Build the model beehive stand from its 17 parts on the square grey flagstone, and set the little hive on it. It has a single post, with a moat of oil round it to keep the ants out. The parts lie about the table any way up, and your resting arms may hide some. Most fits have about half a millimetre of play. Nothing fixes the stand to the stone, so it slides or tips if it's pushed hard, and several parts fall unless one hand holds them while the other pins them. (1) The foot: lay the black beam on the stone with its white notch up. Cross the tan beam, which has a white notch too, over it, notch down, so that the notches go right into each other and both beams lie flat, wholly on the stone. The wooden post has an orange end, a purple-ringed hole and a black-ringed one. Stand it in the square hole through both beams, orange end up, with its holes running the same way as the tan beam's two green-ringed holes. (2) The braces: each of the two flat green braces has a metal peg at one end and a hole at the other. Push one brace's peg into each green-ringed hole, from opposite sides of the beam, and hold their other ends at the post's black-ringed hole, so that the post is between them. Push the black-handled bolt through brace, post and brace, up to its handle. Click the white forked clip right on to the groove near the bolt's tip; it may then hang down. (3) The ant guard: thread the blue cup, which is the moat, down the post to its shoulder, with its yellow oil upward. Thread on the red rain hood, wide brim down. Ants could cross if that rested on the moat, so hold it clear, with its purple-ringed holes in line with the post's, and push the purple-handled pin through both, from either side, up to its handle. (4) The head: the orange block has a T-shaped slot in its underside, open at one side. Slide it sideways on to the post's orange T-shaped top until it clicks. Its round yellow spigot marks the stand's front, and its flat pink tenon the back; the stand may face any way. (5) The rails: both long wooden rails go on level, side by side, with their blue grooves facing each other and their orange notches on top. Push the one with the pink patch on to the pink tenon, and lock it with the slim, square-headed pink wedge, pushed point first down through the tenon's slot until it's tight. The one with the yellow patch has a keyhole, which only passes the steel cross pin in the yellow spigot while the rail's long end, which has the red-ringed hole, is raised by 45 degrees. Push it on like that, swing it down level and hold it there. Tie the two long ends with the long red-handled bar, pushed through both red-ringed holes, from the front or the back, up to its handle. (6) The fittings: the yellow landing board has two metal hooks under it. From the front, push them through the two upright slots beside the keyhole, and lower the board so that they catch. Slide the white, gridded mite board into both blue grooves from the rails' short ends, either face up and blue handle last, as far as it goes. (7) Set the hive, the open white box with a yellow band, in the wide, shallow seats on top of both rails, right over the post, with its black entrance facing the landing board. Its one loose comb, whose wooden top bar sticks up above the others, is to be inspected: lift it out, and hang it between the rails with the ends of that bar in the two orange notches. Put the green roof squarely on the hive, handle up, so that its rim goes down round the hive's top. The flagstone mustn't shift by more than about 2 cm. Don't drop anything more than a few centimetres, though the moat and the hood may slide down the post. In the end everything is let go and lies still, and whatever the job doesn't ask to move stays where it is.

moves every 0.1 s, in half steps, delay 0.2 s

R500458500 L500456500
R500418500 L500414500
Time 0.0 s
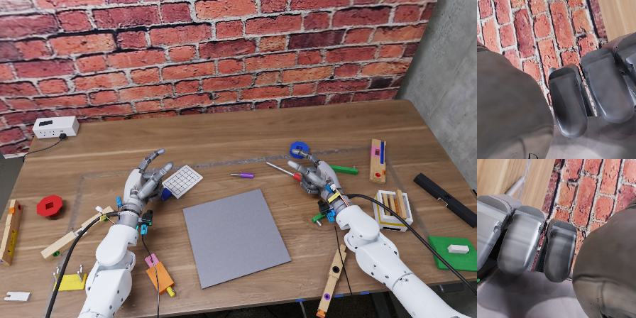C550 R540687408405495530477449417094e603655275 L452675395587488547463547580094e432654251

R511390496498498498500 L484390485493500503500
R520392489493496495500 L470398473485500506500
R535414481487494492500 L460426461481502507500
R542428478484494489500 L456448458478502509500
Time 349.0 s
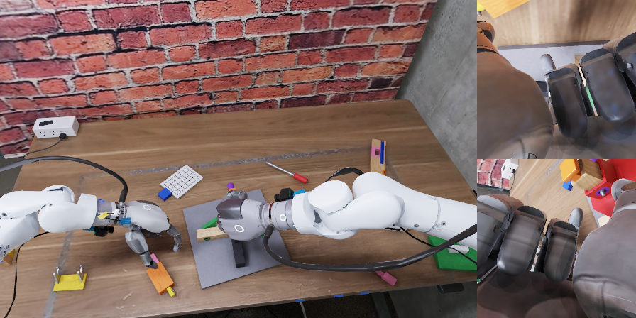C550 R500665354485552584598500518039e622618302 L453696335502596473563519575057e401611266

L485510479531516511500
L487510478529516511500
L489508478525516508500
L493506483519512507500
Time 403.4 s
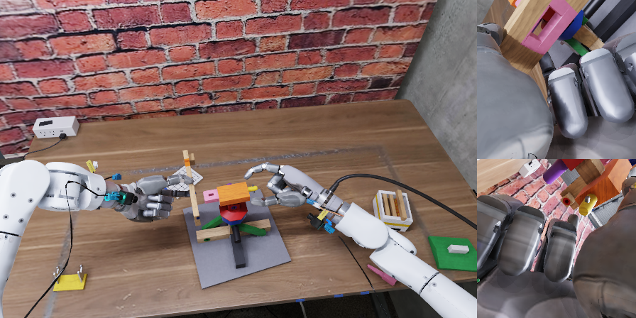C550 R510660362406527479523504403057e617648270 L473659362600501498499600505043e407625264

L514504500
L510500500
L505500497e494486501
L503502496e492486501
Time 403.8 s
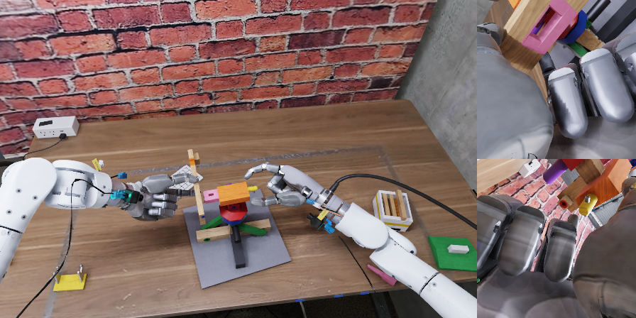C550 R510660363406527479523504403057e617648270 L475659362600502497498600504043e405621265

hold
L503500496
L502498498
hold
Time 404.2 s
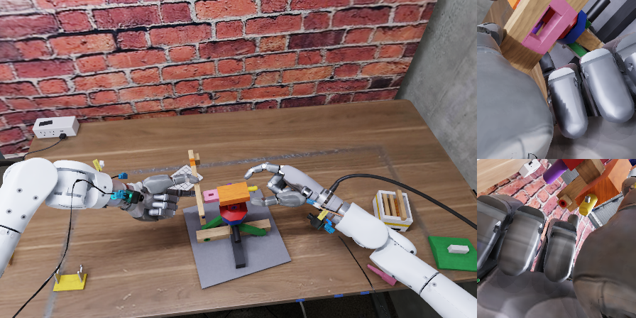C550 R510660363406527479523504403057e617648270 L475659362600502497499600504043e404620265

hold
L503500496
L503500496
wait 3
R488502496
R479504495498500500500
R475502492
R485498493
R488498496
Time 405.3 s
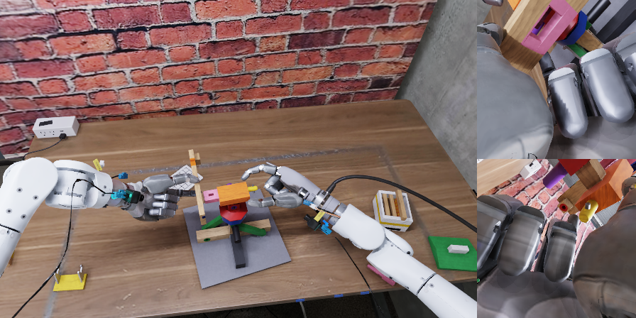C550 R507661362406527479522503403057e617649270 L476659362600501497499600504043e404620265

R488500496
R486500496
R485502495
R485502495
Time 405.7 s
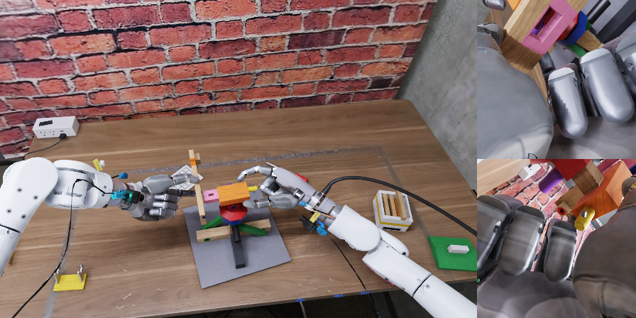C550 R505661361406527479522503403057e616650270 L476659362600501497499600504043e404620265

R488500496
R494500497500500500460
R498498498500500500460
R498498498500500500462
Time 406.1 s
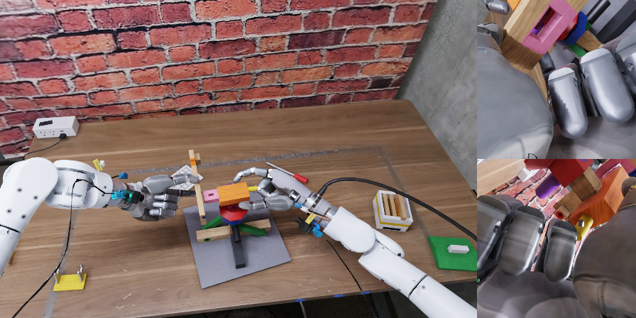C550 R503661361406527479522503403048e614650270 L476659362600501497499600504043e404620265

R500498500500500502462
R500498498500500502462
hold
hold
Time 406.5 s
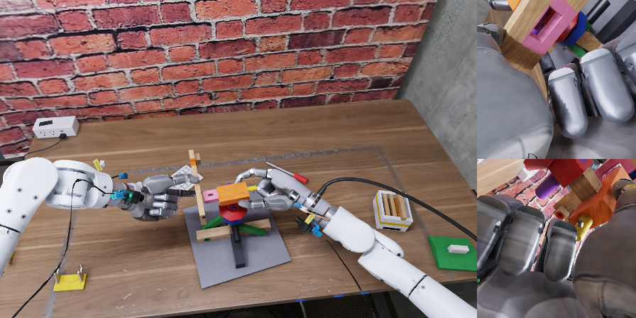C550 R502661361406527479522503403040e614650270 L476659362600501497499600504043e404620265

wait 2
L501500496496500499490
L503502494494498499490
L502502500
L505502505e488474500
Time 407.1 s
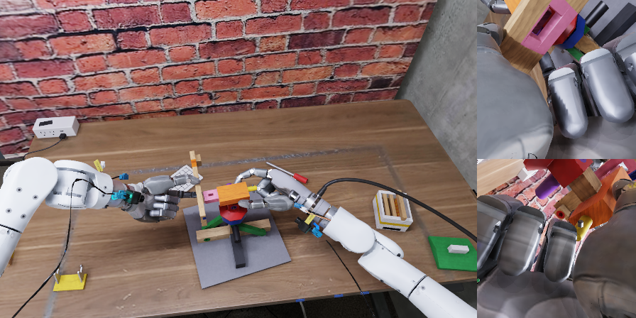C550 R503661361406526479522502402040e614650270 L476659361600501497499600502043e404619265

L507502505e486468502
L506502503
L508498503
L510498504
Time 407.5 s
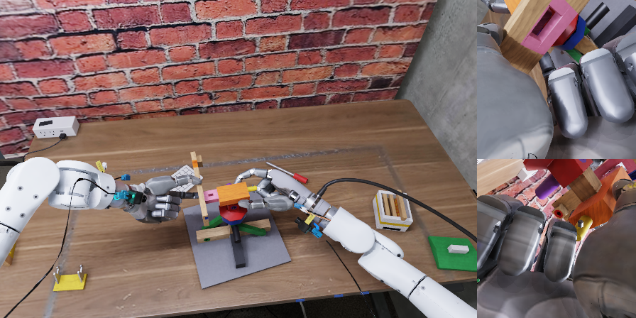C550 R503661361406526479522502402040e614650270 L477660362600501498499600501043e403616265

L515498505e495484505
L521498505e495482507
R496498497 L500500500
L500500500
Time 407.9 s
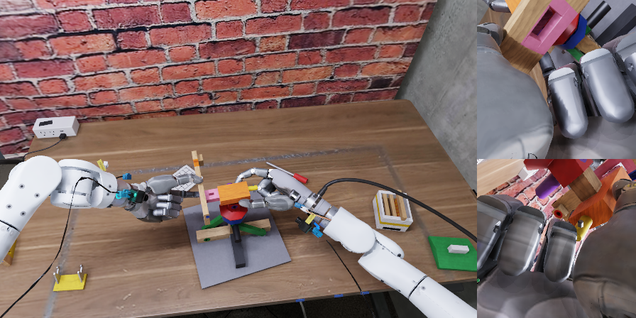C550 R503661361406526480522502402040e614650270 L478659362600501499499600501043e402615266

L495500503
R501500504 L499500504
R501500504 L499500504
L499500504
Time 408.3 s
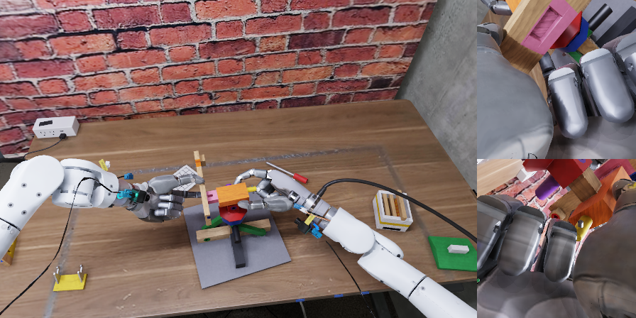C550 R502661360406526479522502403040e614650270 L479659362600501497499600501043e402613266

L501498504
L504498503
L504498501
L504498501
L506498503e496486501
L507500505e496486501
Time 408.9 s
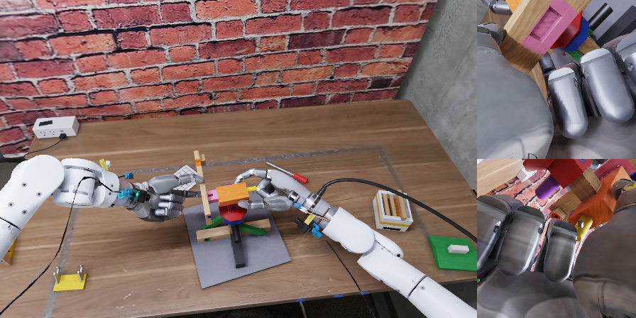C550 R502661361406526479522502403040e614650270 L479659362600501498499600501043e402613266

L504500503
L504500501
L504498501
L504496499
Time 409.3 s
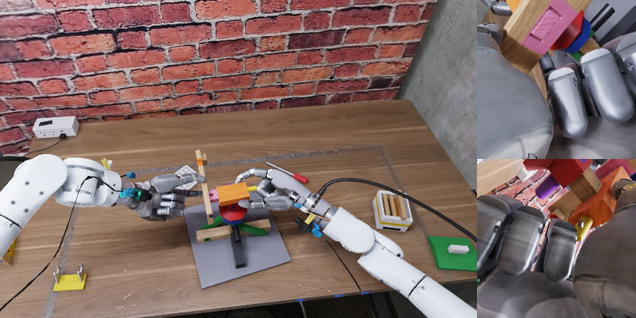C550 R502661361406526479522502403040e614650270 L480659363600501498499600501043e402612267

L506496499
L506496501
L508498501e496488501
L508500503e498488502
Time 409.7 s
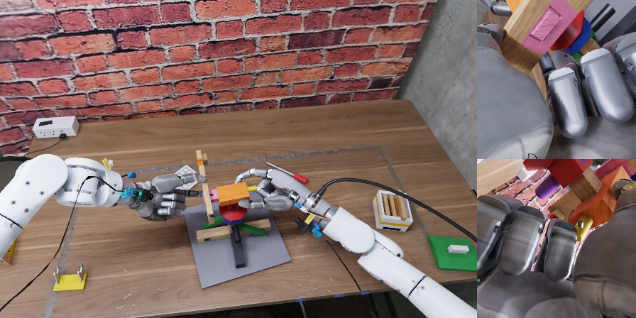C550 R502661361406526479522502403040e614650270 L480659363600501498499600501043e402611267

L506500503
L508500503
L512498504
L514498502
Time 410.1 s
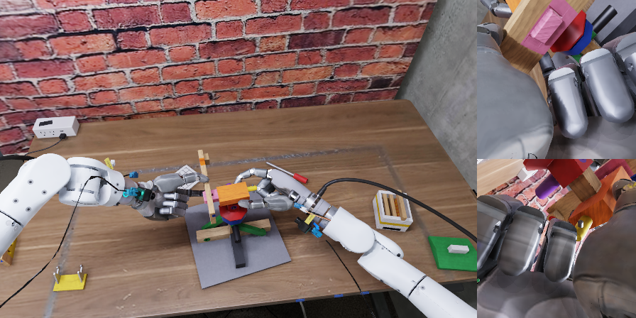C550 R502661361406526479522502403040e614650270 L481659363600501498499600501043e401610268

L516498503
L518498503
L516498503
L512498504
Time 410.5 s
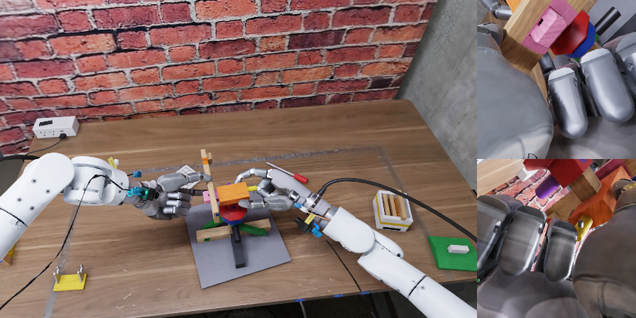C550 R502661361406526479522502403040e614650270 L483659364600501498499600501043e402611269

L508498501
L504498501e496492499
hold
hold
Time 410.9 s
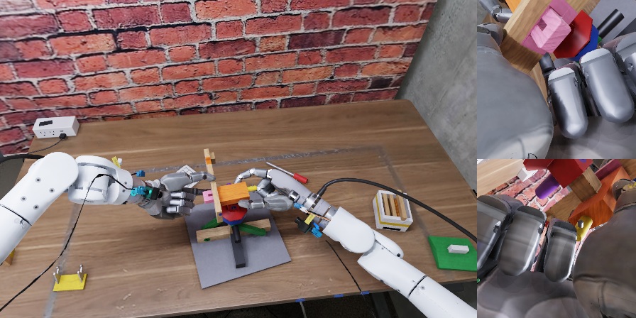C550 R502661361406526479522502403040e614650270 L485659364600501498499600501043e402611269

hold
hold
hold
R500500498500500500518 L502498500500498500519
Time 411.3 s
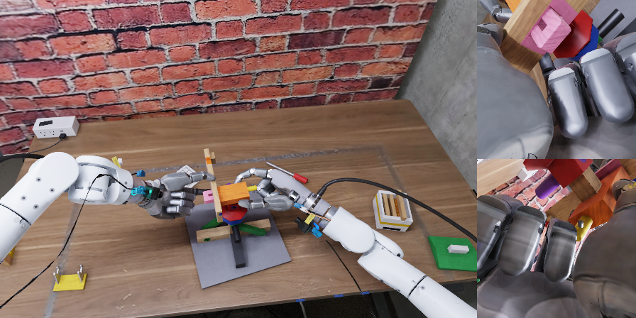C550 R502661361406526479522502402040e614650270 L485659364600501498499600501043e402610269

R500500498500500500518 L502498500500498500519
R500500498500500500517 L502498500500500500517
R502506502
R504506503 L498504502
R504506503 L496504501
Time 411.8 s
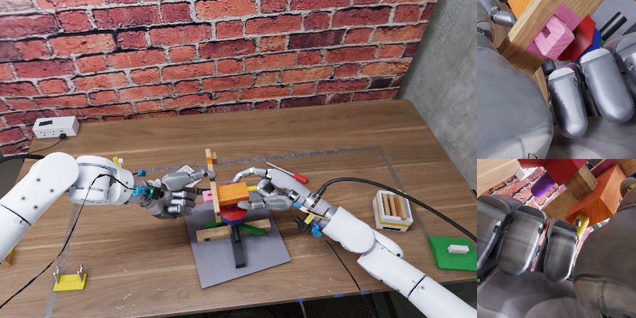C550 R502660360406526479523503403053e614650270 L486659364600501498499600501056e402610269

R502506502 L496504499
R517502507 L480504501
R529500509 L467504501
R533500509 L459504503
R521506505 L473502504
R519506505 L477502502
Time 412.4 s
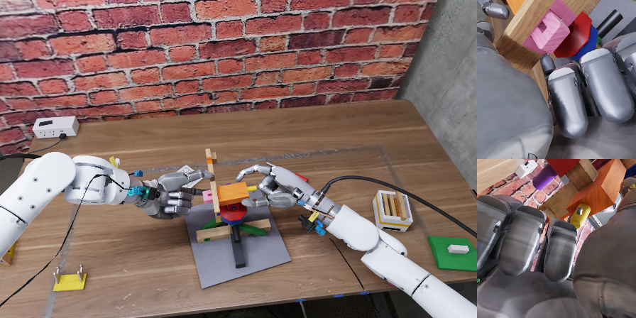C550 R505659361406525479522503403054e616649270 L483659364600500498500600501056e402609269

R520506503 L477502502
R519506505 L473504504
R518506503 L475502504
R519506505 L477502502
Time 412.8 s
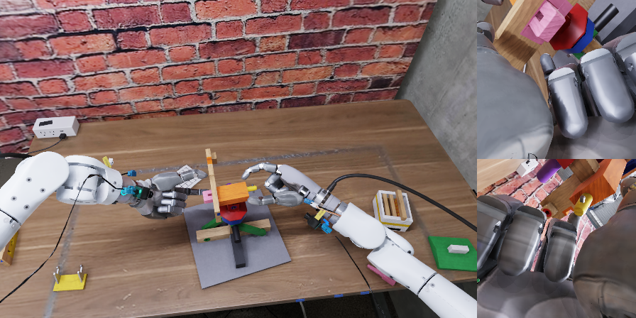C550 R508658362406525479522503403054e617648270 L480659364600500498500600501056e401608268

R519506505 L477502502
R515506505 L479502503
R510510502 L485502504e494486497
R506510501 L491502503e496488497
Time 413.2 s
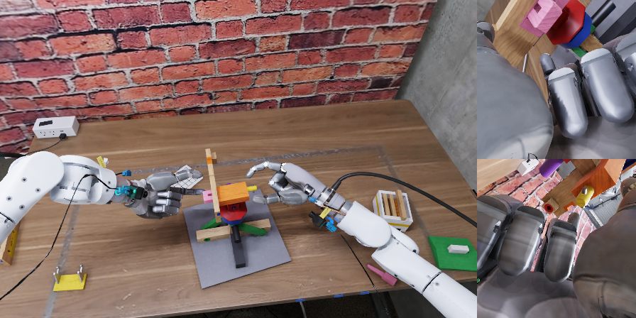C550 R511657363406525479522503403054e618647270 L477659364600500498500600501056e401608268

R504510501 L492504501
R504510501 L496504499
R504510501 L496504499
R504508503 L496504501
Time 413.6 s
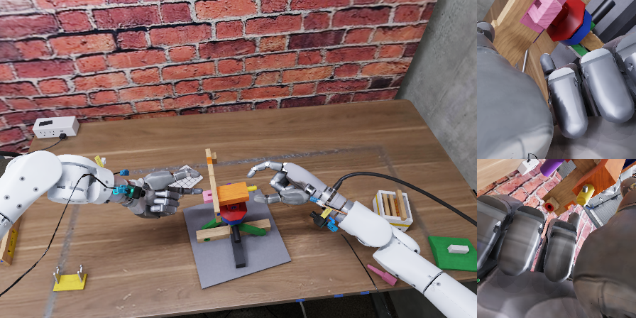C550 R511657363406525479522503403054e619647270 L476659364600501498499600501056e400606268

R502504502 L494504501
L494504501
L494504501
L494504501
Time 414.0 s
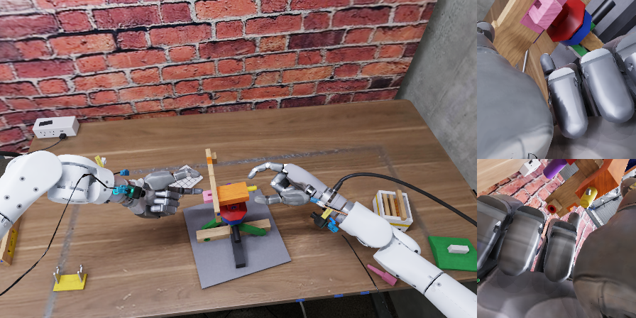C550 R512658363406526479522503403054e619647270 L476659364600501498499600501056e400606267

L494504501
L496504499
L496502499
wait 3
R530506493501510494500
R557514485500520488500
R562518482498522486500
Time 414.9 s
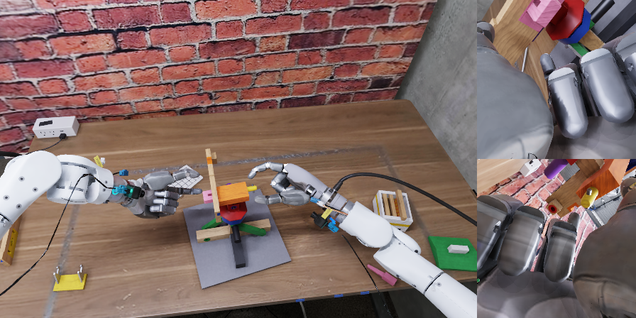C550 R513658363406527481521503402054e620646269 L476659364600501498499600501056e400606267

R558522477500520488500
R561526475500522488500
R563534476498522488500
R559536473498522488477
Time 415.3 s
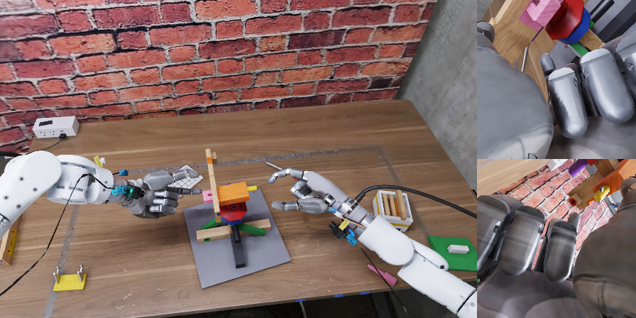C550 R525662361407535495506502400054e629640259 L475659364600501498499600501056e400606267

R561536473500522488477
R561538471500522488490
R542526480497514491500
R540528478497512493500
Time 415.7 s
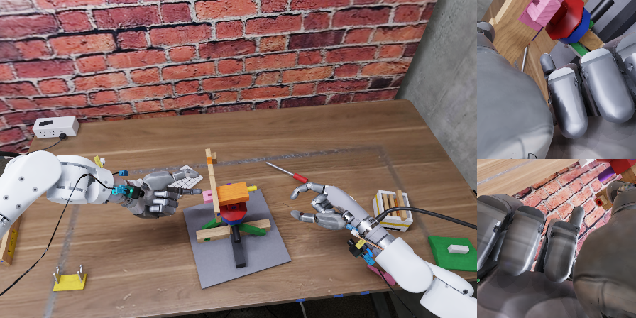C550 R537668357411543510490503401031e635633248 L475659364600501498499600501056e400606267

R552528478499518492500
R561540471498520489500
R540528476497514491500
R540526476495514491500
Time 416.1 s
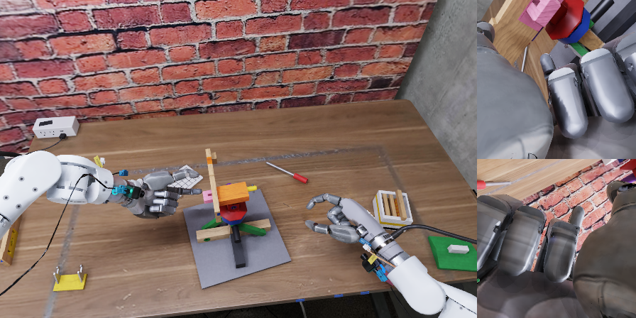C550 R547674353415549520479503402031e638628241 L475659364600501498499600501056e400606267

R551528474495516491500
R562536469496518489500
R542526478497512493500
R540524478495514493500
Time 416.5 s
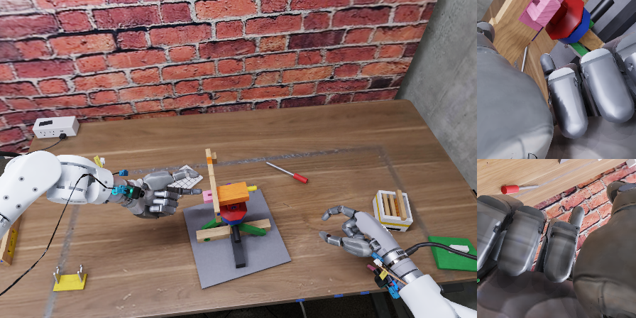C550 R556679348421555527469503405031e639624234 L475659364600501498499600501056e400606267

R551528474495516491500
R560536465494518489500
R542524476495512493500
R540522476493512493500
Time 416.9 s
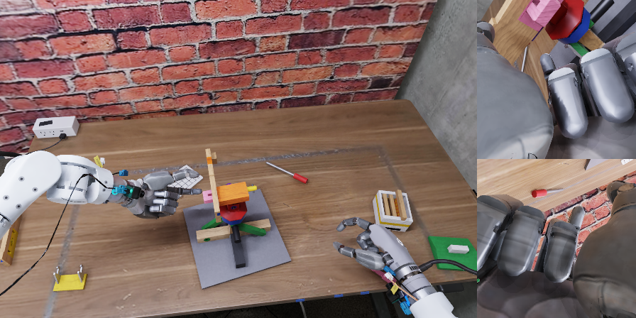C550 R566685344428560534460502409031e639621227 L475659364600501498499600501056e400606267

R551524474494516489500
R562532466492518487500
R541522474493512493500
R540520476493510493500
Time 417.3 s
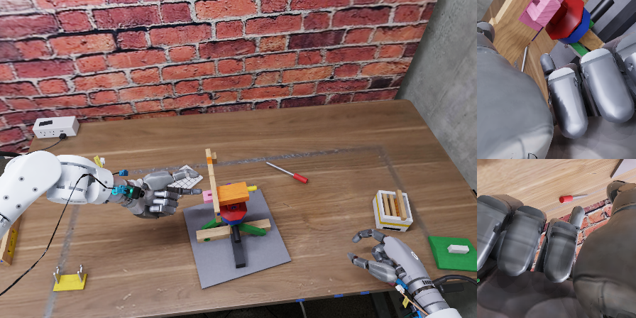C550 R575690339436567538451502413031e639617221 L475659364600501498499600501056e400606267

R551522472492512489500
R564530466488516484500
R543518474491512491500
R536514477491510491500
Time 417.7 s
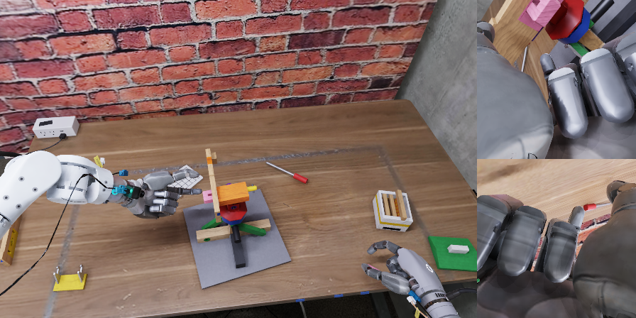C550 R585695334444574538444501417031e639613216 L475659364600501498499600501056e400606267

R540516478492508489500
R540518478490508488500
R531514481491508491500
R523508485495506495500
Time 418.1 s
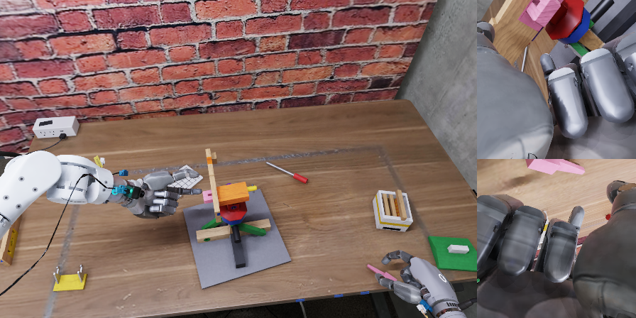C550 R593698330453580537439501421031e638610213 L475659364600501498499600501056e400606267

R518510489495504495500
R518510491495502495500
R513510492497502495500
R513508492497502495500
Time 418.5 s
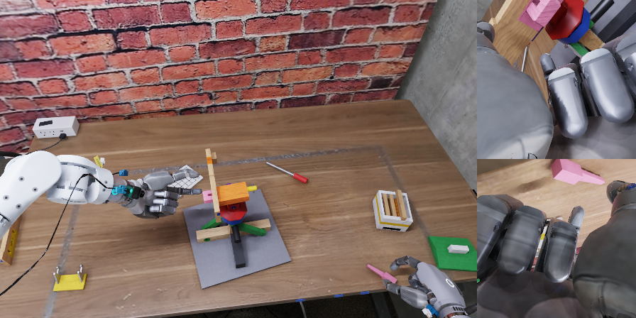C550 R597700327458584535436500423031e638608211 L475659364600501498499600501056e400606267

R513508492497504495500
R511508492497504495500
R509508493
R505504495
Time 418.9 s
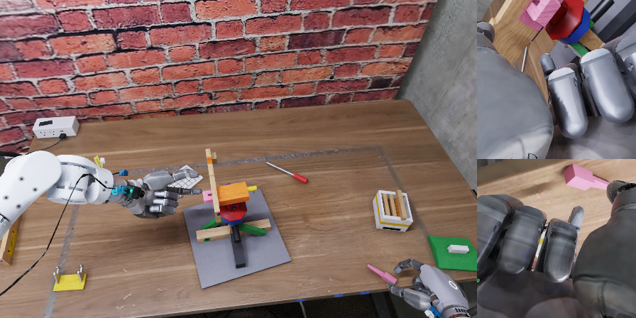C550 R600702326461586534435501424031e638608211 L475659364600501498499600501056e400606267

R505502497
R503502496
hold
hold
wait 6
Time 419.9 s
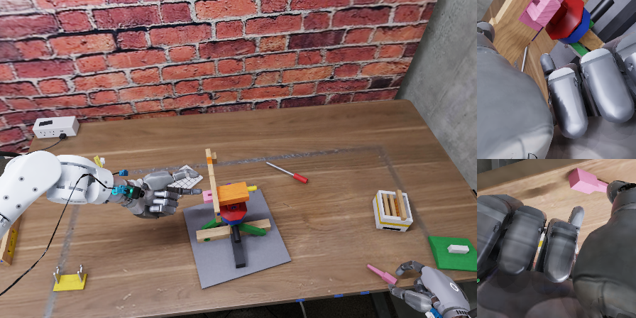C550 R601703325462586534434501425031e638608211 L475659364600501498499600501056e400606267

R504514511498498500500
R505526519
R506526523
R501516516500498500500
R496514512
R494514511
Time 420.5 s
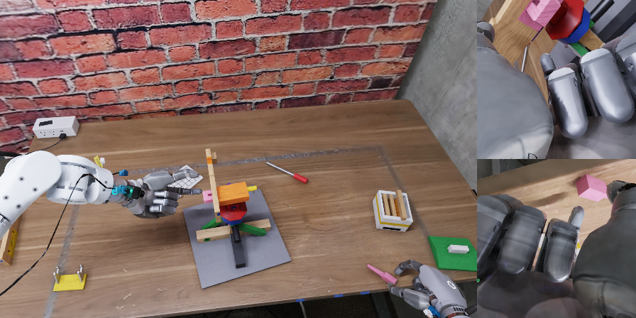C550 R602707328462587533435500424031e639611213 L475659364600501498499600501056e400606267

R494514509
R496510510
R494510509500498500492
R492510509500498500492
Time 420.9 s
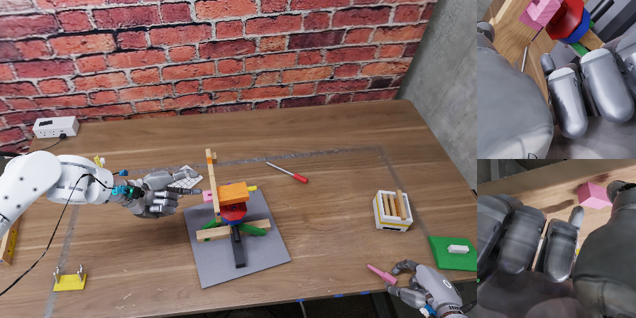C550 R602710329462587532435500424031e639613215 L475659364600501498499600501056e400606267

R493512507
R495506505500500500477
R497504504500500500476
R502504500498500500490
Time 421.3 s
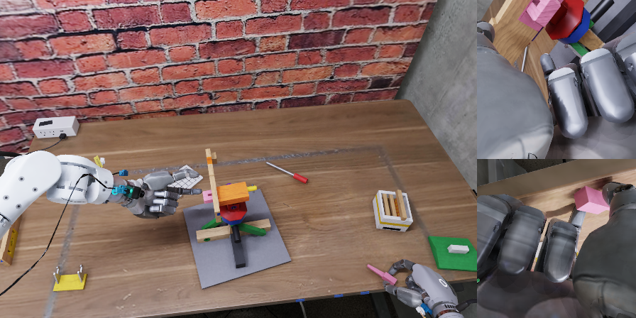C550 R600711330462587532436500423018e638615217 L475659364600501498499600501056e400606267

R502504500498500500490
R502504500498500500490
R500504498
R500504498
R502504498
R502504498
R500504500
R500504500
R502504498
R500504498
R500504498
R500504498
R500504498
R500504498
hold
R492478513502496498490 L491488494509504493500
R482454525503492496490 L481474491518510487500
R477442531506492499490 L478476488518510487500
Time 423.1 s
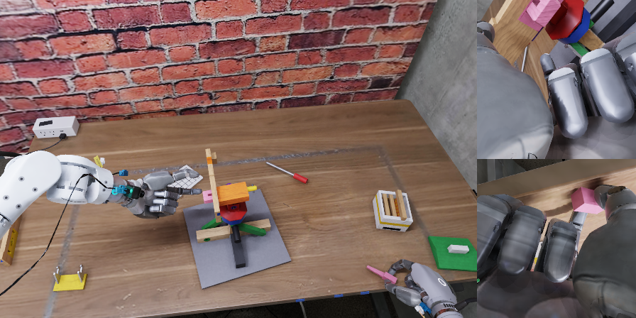C550 R600711331462587532436500423012e639615217 L475658364600500498500600502056e400606267

R468454546509490497490 L486480488516510486500
R461470554509486495490 L492482489516510486500
R453468565511484496490 L491482491519510485500
R469478544509490497490 L493490493512506490500
